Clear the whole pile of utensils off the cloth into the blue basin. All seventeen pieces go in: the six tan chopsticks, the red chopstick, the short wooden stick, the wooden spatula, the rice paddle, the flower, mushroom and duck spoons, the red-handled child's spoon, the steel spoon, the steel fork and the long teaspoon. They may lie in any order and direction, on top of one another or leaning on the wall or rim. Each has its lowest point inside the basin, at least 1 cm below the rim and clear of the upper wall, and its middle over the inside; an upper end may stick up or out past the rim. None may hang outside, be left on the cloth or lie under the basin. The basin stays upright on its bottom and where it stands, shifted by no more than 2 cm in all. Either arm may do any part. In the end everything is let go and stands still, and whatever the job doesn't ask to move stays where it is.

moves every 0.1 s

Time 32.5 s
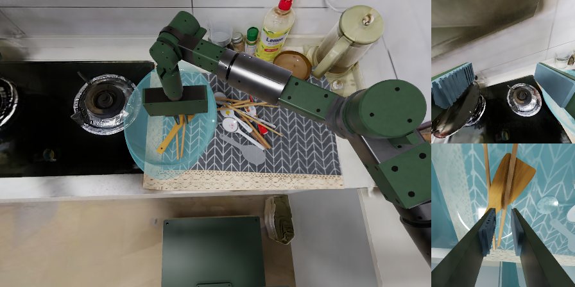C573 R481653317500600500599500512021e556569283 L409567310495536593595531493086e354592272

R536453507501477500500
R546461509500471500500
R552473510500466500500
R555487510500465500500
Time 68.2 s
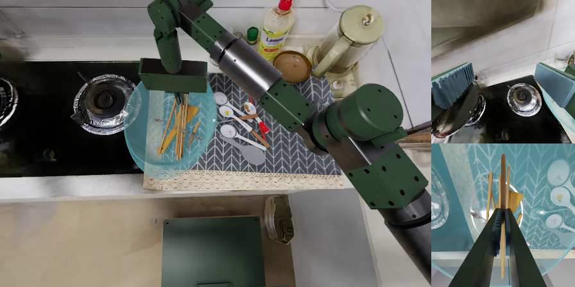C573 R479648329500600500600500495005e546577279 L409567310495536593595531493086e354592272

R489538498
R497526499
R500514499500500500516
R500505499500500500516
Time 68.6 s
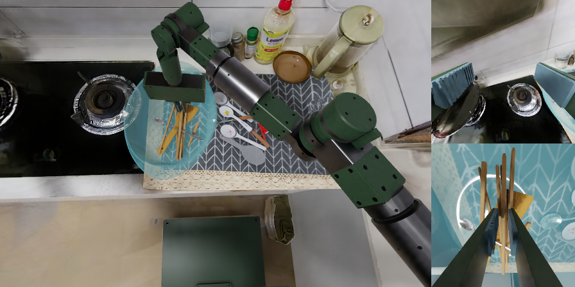C573 R478658329500600500600500493017e544585279 L409567310495536593595531493086e354592272

R500501500500500500507e497502498
hold
hold
hold
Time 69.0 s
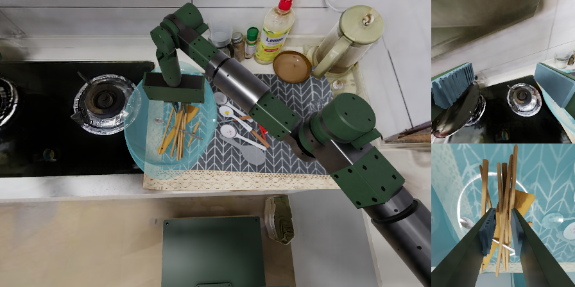C573 R478658328500600500600500493021e546584280 L409567310495536593595531493086e354592272

hold
R508487499
R516474497500499500500
R533460494500485500505
R546451490500471500505
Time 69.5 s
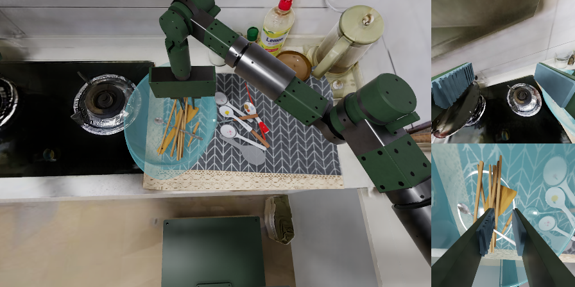C573 R488645326500600500599500511025e560581287 L409567310495536593595531493086e354592272

R559466490500465500500
R565483488500462500500
R568502487500464500500
R569514485500467500500
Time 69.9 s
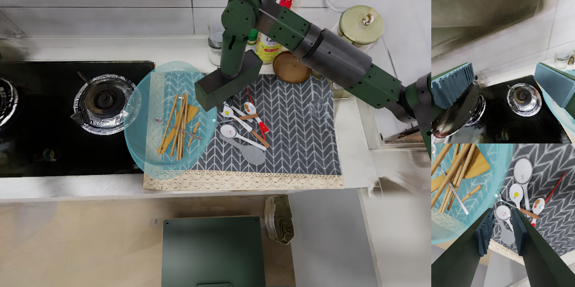C573 R511639322500600500581500558025e588579294 L409567310495536593595531493086e354592272

R554518489500481500500
R536518493500493500500e540502498
R519510497e520497498
R505502500
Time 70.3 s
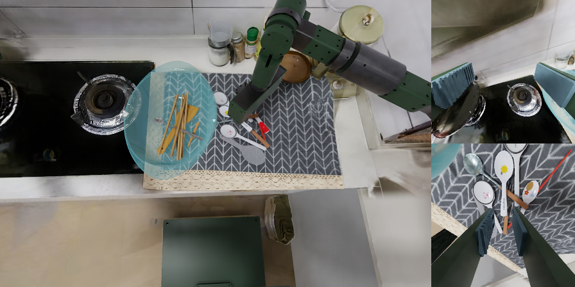C573 R529646318501600499569500573025e607582295 L409567310495536593595531493086e354592272

hold
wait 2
R501513499
R501526499
R501536499
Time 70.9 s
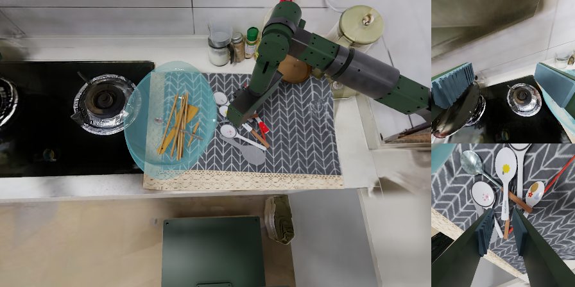C573 R528652318500600500568500573025e607585295 L409567310495536593595531493086e354592272

R501542499500499500500
R501532499
R500519499e500505500
R500509500500500500474e499499500
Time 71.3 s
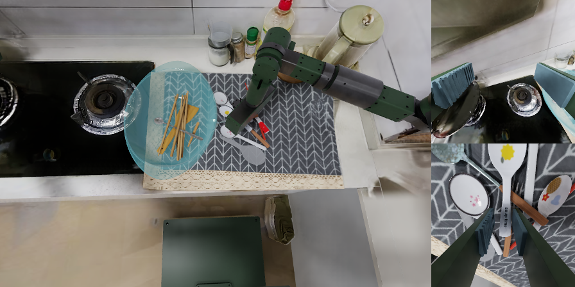C573 R529665318500600500568500573020e608591295 L409567310495536593595531493086e354592272

R500503500500500500474
R500501500500500500486
R500500500500500500486
R500500500500500500486
hold
R500492500
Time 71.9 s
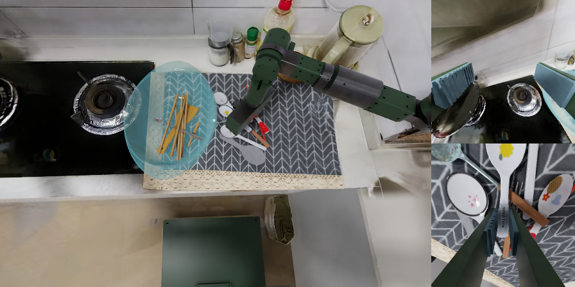C573 R529665318500600500568500573015e608590295 L409567310495536593595531493086e354592272

R500484500
R501470500
R502458500
R501450501
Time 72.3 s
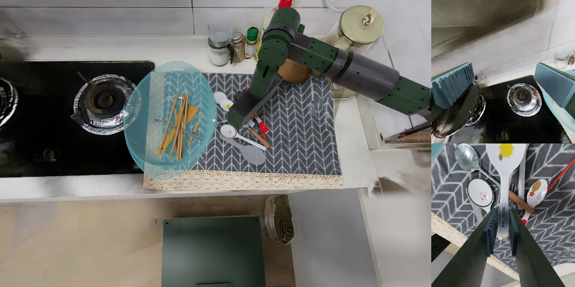C573 R529650318500600500568500573015e608582295 L409567310495536593595531493086e354592272

R500446501
R500459501e497469496
R500472500e498476496
R500486500
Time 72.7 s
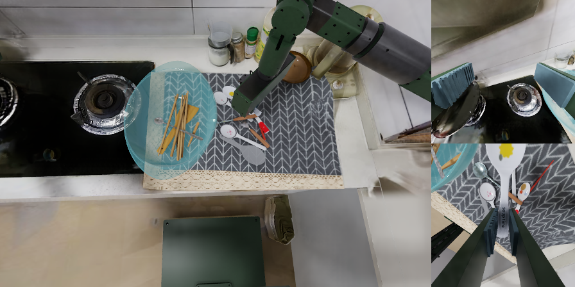C573 R530635318500600500568500573015e608572293 L409567310495536593595531493086e354592272

R500497500
hold
hold
R485500496500501500490
R471500492500503500490
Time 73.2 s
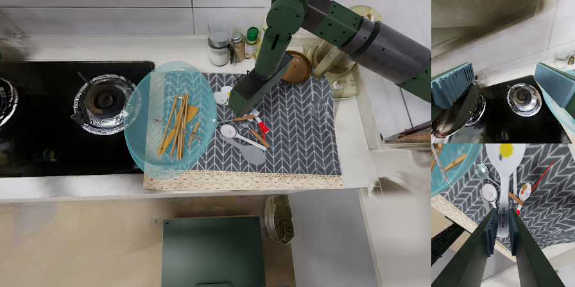C573 R526634317501600500570500572015e603571293 L409567310495536593595531493086e354592272

R450500485500507500490
R435500480500510500490
R430500477500511500490
R429500478500512500490e432490487
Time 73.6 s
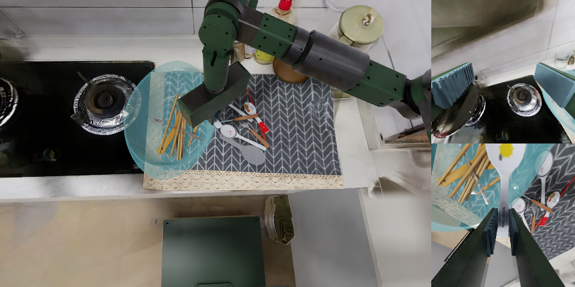C573 R499634309500600499581500559015e580571291 L409567310495536593595531493086e354592272

R430507478500510500490e432493482
R433514478500509499490
R443531481500506499490
R452546483
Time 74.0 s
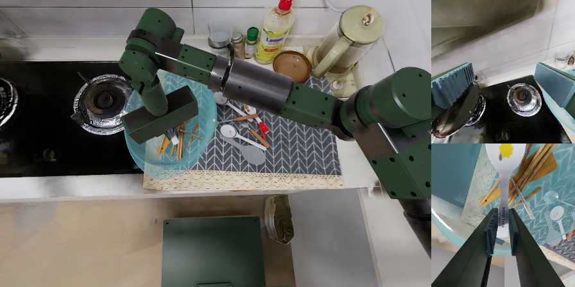C573 R473643300501600500587500549015e554573283 L409567310495536593595531493086e354592272

R469539489
R483528493
R492515496500500500516
R498505498500500500516
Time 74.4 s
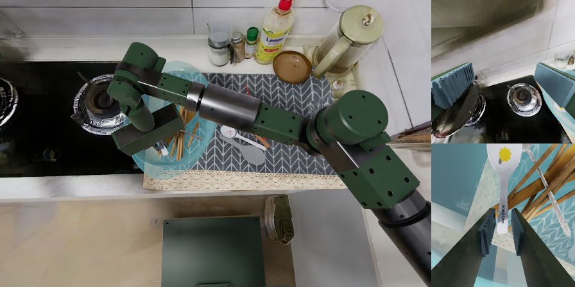C573 R465654297500600499587500549026e546580279 L409567310495536593595531493086e354592272

R500501500500500500508
hold
hold
hold
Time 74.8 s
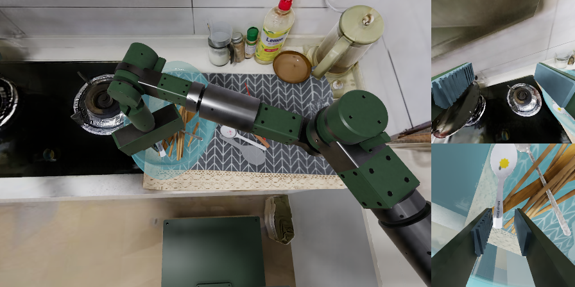C573 R465654297500600499587500549030e547579280 L409567310495536593595531493086e354592272

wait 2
R507490503
R514480506
R528470513500490500493
R540463517500479500493
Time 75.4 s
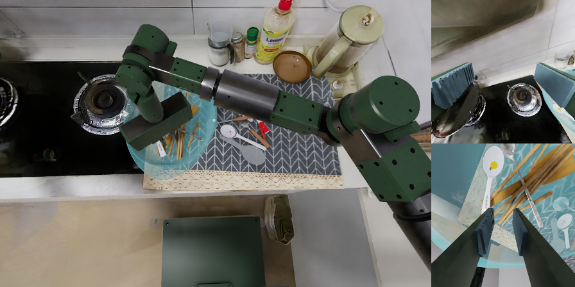C573 R474645300501600500580499560025e555575283 L409567310495536593595531493086e354592272

R549471521500472501500
R554482523500467501500
R554492523500467500500
R552498522500467500500
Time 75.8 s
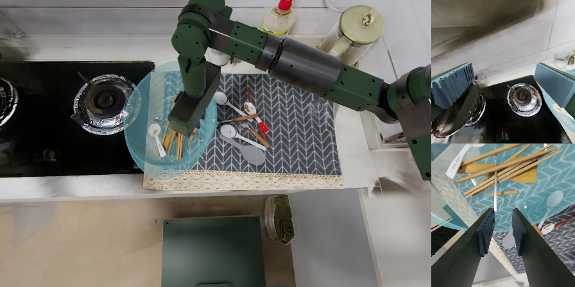C573 R496637310500600500540500592024e576570291 L409567310495536593595531493086e354592272

R552501522500466500500
R553502523500467500500
R555510523500471500500e549500503
R555517522500474500500e549502501
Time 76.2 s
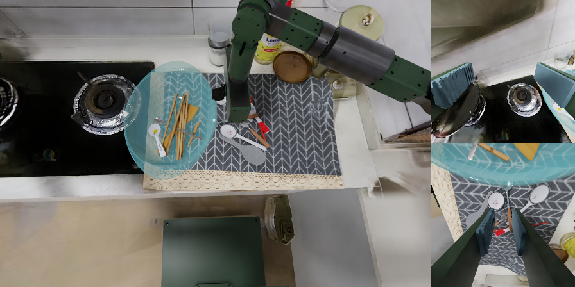C573 R519640320501600500490500600024e595571293 L409567310495536593595531493086e354592272

R542516517500485500500
R528515511500496500500
R513508505
R503502501
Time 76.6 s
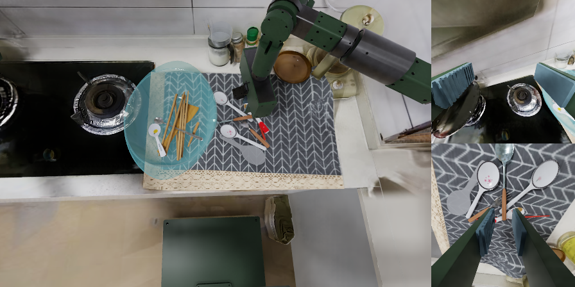C573 R529645325501600500482500598024e605573294 L409567310495536593595531493086e354592272

hold
hold
R496514500
R492528499
R493542498
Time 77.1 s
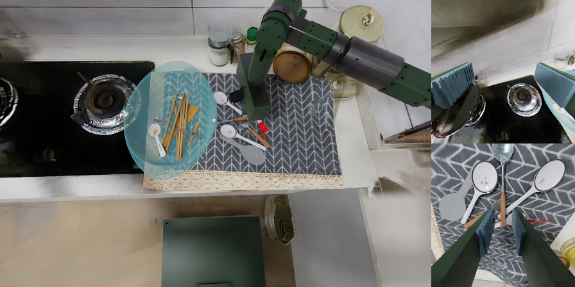C573 R527653325500600500482500598024e604577294 L409567310495536593595531493086e354592272

R493550498
R496538498
R499522499
R500510500500500500476
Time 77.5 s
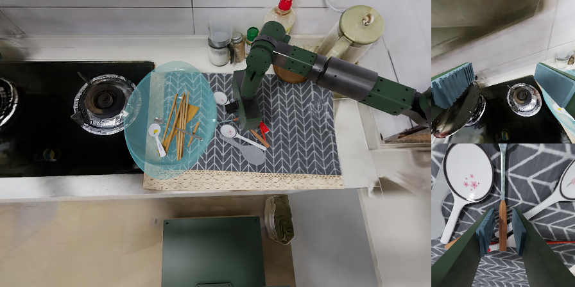C573 R526667324501600500482500598018e603585295 L409567310495536593595531493086e354592272

R500503500500500500476
R500501500500500500490
R500501500500500500490
R500501500500500500490
Re499495500
R505492500
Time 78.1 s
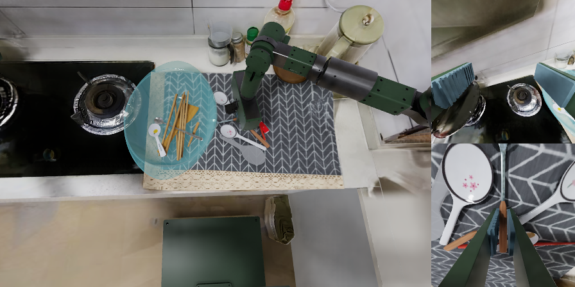C573 R526667324500600500481500598011e604584295 L409567310495536593595531493086e354592272

R510483500e511493499
R523473501e523487497
R534466501
R525453502
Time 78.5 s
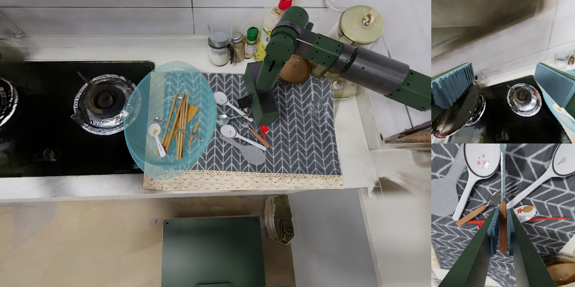C573 R536655324501600500481500598011e611578294 L409567310495536593595531493086e354592272

R512444501
R504454501
R501467501
R500483501
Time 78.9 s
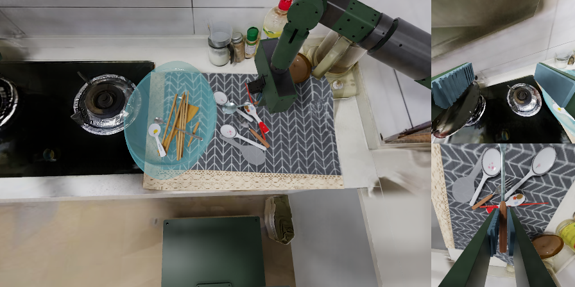C573 R538638325501600500482500598011e613568292 L409567310495536593595531493086e354592272

R500496501
hold
Re500495499
R489500497500499500490
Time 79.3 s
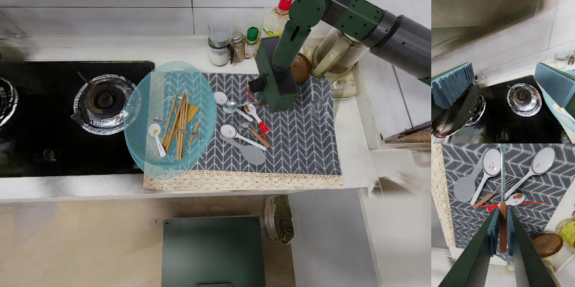C573 R537637325501600500482500598011e612567292 L409567310495536593595531493086e354592272

R477499495e480502504
R457500491500496500490
R443501489500494500490
R437501487500493500490
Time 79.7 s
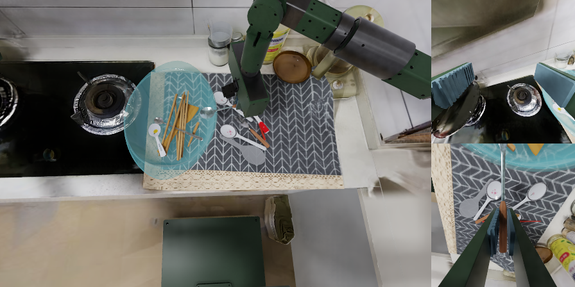C573 R518636321501600500476500597011e595568292 L409567310495536593595531493086e354592272

R436500487500492500490
R437501486500492500490
R438501486500492500490
R443507487500494500490e442499484
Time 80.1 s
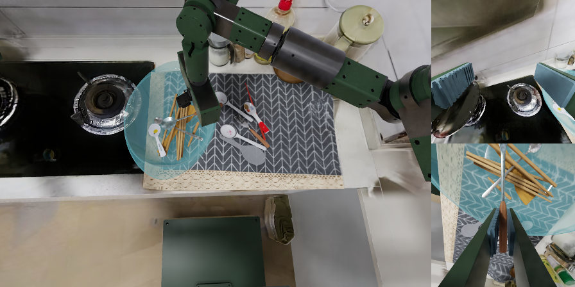C573 R491637315500600500465500594011e571569289 L409567310495536593595531493086e354592272

R448514489500496500490e446503483
R468530493500497500490
R485545496
R495538499
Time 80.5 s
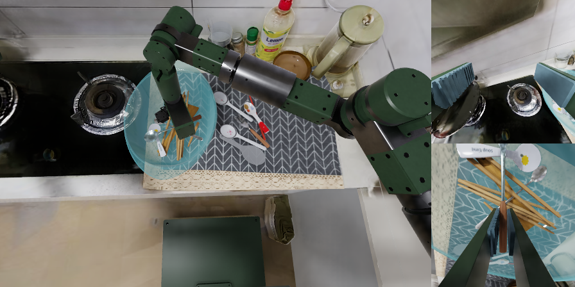C573 R480651312501600500462501592011e558575285 L409567310495536593595531493086e354592272

R499526499
R500513500500500500516
R500505501500500500516
R500502501500500500507
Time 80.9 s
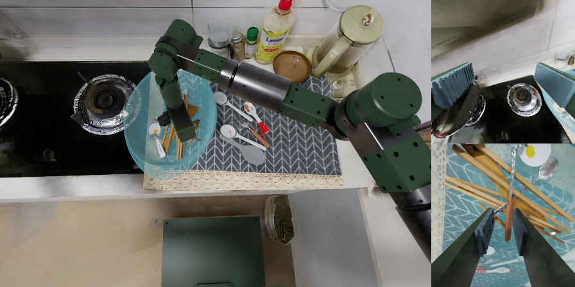C573 R480655312500600499462501592026e558579286 L409567310495536593595531493086e354592272

R500500500
hold
hold
hold
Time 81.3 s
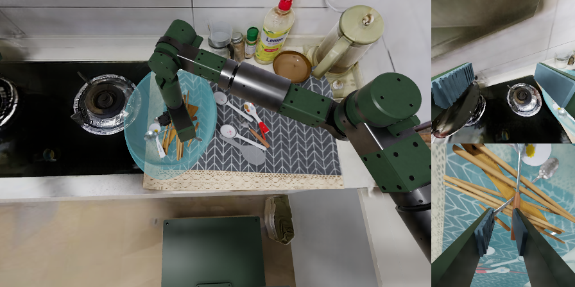C573 R480656312500600500462501592026e559578286 L409567310495536593595531493086e354592272

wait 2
R508489502
R515478503
R529467506500515500500
R543459509500530500500
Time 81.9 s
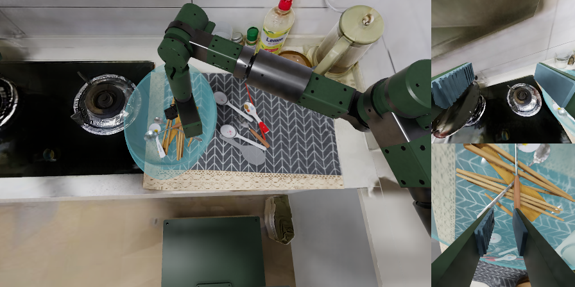C573 R488646313500600500477501597026e567573288 L409567310495536593595531493086e354592272

R547469510501534500500
R547481510501536500500
R548491510500537500500
R548497510500537500500
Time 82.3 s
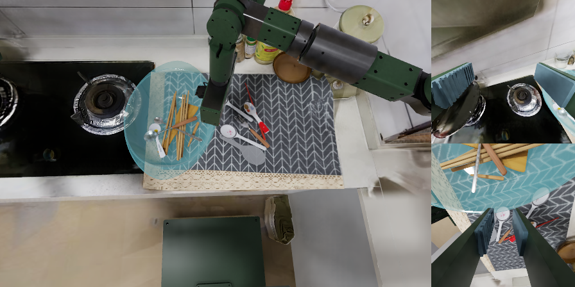C573 R508638317501600500533500594026e587566291 L409567310495536593595531493086e354592272

R548500510500536500500
R548501510500536500500
R552509510500535500500
R557516511500534500500e549495494
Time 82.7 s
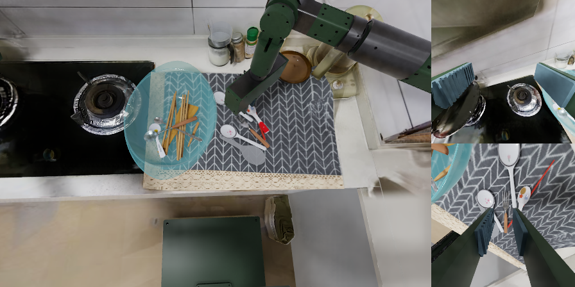C573 R530641322501600500578499562026e605564292 L409567310495536593595531493086e354592272

R545517509500521500500e537496494
R531515506500508500500
R516508503500503500500
R504502501
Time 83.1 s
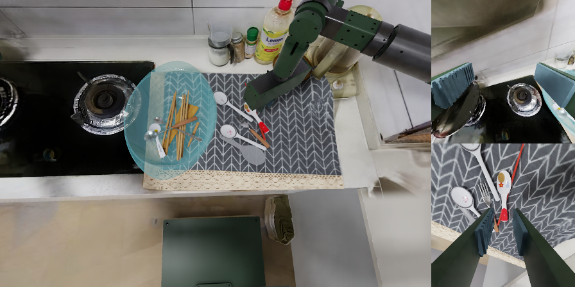C573 R541645324501600500586500551026e616564290 L409567310495536593595531493086e354592272

hold
hold
R502514497
R504528495
R506542495
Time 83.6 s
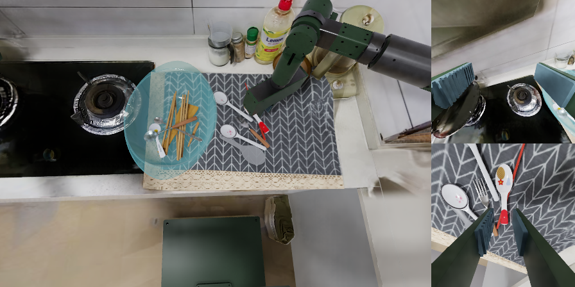C573 R542654323500600500586500551026e617568291 L409567310495536593595531493086e354592272

R505552495500499500500
R503539496
R501522499
R500510500500500500474
